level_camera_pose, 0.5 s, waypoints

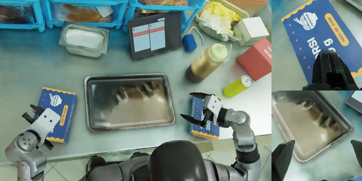R 346 718 256, -71 56 43, 43 -13 89, 81. L -114 764 183, 23 76 60, 79 21 -58, 0. Camera 849, 20 91 37, 98 -22 0
R586680314429556543543487589081 L471691296523576560579521442000

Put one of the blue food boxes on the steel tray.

R536686313421559516518496598081 L455688303510583555552543426000
